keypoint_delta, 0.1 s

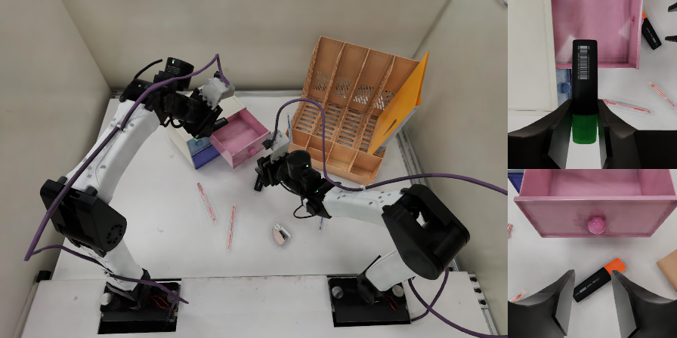R 34 736 458, -59 35 73, 78 0 63, 40. L -125 613 498, 44 78 44, 61 10 -78, 27. Camera 856, 1 86 52, 100 -1 0

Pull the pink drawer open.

R500503501502502502503502502 L549507546477500523510505480
